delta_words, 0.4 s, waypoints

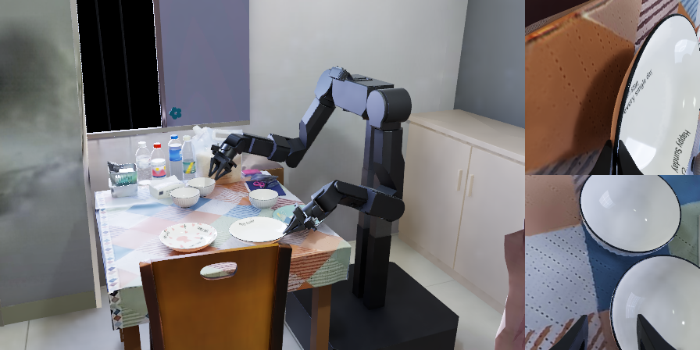R -200 696 1897, -53 73 -44, -75 -17 64, 33. L 79 742 1475, -77 62 -14, -64 -76 14, 3. Camera 796, 0 34 94, 100 0 0

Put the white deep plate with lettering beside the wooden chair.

R right 0 tipaway 0 open 1 L right 3 down 23 away 6 tipaway 1 tipright 1 open 31
